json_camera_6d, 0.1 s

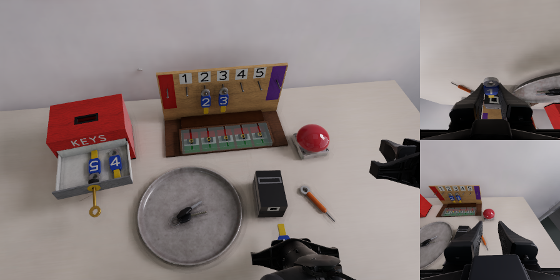R 315 11 485, -6 -37 93, 100 -5 5, 32. L 165 235 629, 3 15 99, -100 7 2, 28. Camera 698, 0 -61 -79
{"right": {"position": [0.315, 0.011, 0.485], "rotation": [-0.028, -0.926, -0.375, 0.998, -0.049, 0.046], "gripper": 0.032}, "left": {"position": [0.165, 0.235, 0.629], "rotation": [0.069, 0.986, -0.150, -0.997, 0.072, 0.017], "gripper": 0.028}}

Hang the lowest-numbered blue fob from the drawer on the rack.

{"right": {"position": [0.315, 0.011, 0.485], "rotation": [-0.029, -0.927, -0.374, 0.998, -0.050, 0.046], "gripper": 0.032}, "left": {"position": [0.155, 0.223, 0.639], "rotation": [0.026, 0.990, -0.136, -1.000, 0.025, -0.012], "gripper": 0.000}}
